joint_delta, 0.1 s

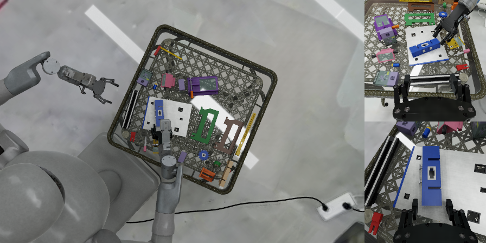R joints 19 36 -40 -101 39 49 14, 427 -37 53, 37 61 -70, 75 -64 -17, 50. L joints 8 63 2 -111 -38 20 -53, 381 197 182, 36 -79 -50, -91 -41 -1, 69. Camera 414 -191 1491, 7 7 -99, 71 -70 0

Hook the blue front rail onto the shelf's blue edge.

R506490492512493494500499
